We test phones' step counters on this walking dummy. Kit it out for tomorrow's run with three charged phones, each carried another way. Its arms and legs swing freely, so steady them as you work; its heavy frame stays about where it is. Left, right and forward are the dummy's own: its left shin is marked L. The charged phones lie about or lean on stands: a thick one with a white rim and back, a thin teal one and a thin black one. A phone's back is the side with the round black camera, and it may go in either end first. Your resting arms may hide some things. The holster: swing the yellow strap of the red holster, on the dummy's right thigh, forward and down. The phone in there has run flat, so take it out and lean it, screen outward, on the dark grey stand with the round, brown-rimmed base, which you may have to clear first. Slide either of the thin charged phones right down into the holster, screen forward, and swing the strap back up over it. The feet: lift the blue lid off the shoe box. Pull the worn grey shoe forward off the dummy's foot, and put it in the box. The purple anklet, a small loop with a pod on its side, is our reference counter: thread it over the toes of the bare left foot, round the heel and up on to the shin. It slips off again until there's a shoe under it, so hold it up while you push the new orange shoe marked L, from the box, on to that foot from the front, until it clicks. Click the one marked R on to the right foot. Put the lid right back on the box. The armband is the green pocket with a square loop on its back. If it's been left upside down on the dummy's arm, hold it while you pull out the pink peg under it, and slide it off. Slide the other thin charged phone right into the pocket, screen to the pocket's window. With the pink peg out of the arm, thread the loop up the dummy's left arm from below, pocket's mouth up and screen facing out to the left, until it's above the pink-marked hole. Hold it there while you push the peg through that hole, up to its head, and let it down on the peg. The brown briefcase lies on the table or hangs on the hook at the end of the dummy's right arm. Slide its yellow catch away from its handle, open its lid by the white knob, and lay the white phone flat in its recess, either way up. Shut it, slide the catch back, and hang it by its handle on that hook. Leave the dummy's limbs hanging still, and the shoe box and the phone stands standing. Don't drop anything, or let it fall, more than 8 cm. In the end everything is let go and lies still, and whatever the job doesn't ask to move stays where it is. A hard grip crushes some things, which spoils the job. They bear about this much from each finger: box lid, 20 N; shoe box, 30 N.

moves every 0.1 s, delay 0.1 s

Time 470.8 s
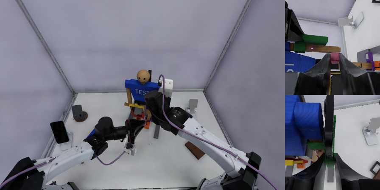C545 R520624367520531593598499479016 L500641341598507518498597477013

L525479514519501496490
L521482515516500497490
L521485515514500497490
L516489512510499498490
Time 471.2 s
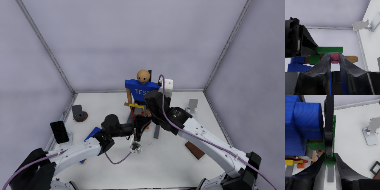C545 R520624367520531593598499479016 L507636343599501515499600495013

L511493514506499499490
L508494515503498499490
L508494518502498499490
L507497518
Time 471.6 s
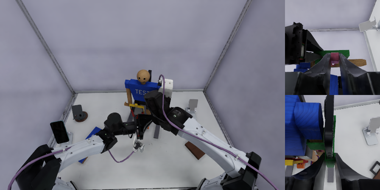C545 R520624367520531593598499479016 L510634344599499513500600502013

L507498518
L506498520
L504498519
L502498517500497500490
